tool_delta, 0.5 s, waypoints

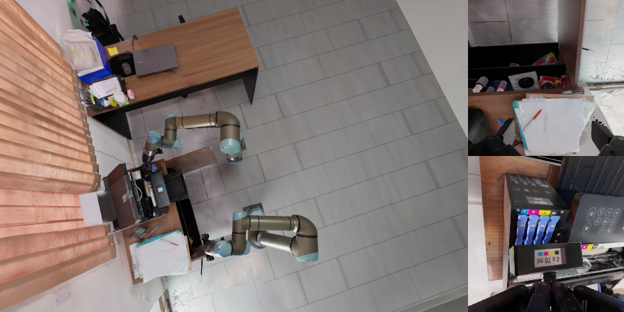R -601 1514 218, -43 75 -51, 49 -28 -83, 0. L -184 1437 -272, -44 89 -14, 26 -3 -97, 88. Camera 1727, 0 98 19, 100 0 0

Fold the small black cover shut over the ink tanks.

R519501496500500500500
